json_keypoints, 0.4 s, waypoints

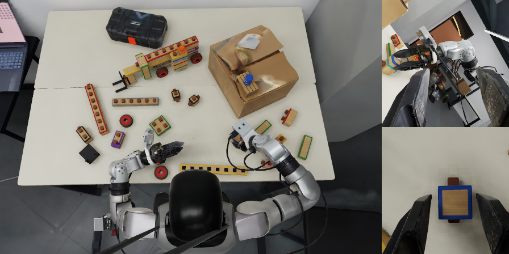R 296 -171 48, 37 37 -85, 68 -73 -1, 45. L 239 44 169, 24 -94 25, -55 9 83, 46. Camera 14 3 1034, 32 0 -95, -2 -100 -1
{"right": {"points": [250.9, -214.7, 150.2, 273.4, -147.0, 48.3, 317.8, -194.5, 47.4]}, "left": {"points": [210.4, 156.5, 138.5, 221.2, 47.0, 196.7, 257.4, 41.3, 141.4]}}

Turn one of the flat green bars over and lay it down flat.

{"right": {"points": [225.4, -233.1, 180.5, 267.1, -165.7, 84.4, 309.0, -216.9, 89.7]}, "left": {"points": [210.4, 156.6, 138.5, 220.9, 47.0, 197.0, 257.7, 41.3, 140.8]}}
